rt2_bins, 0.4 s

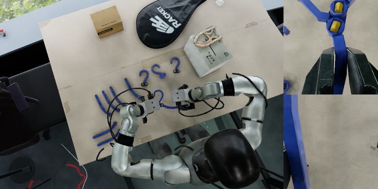R 236 -29 41, 7 36 -93, 97 -25 -2, 76. L 243 108 67, -3 -61 -79, -100 6 0, 11. Camera 172 190 942, 17 -7 -98, -36 -93 0

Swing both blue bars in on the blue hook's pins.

0 165 119 127 149 123 117 17 132 128 128 129 127 98 255
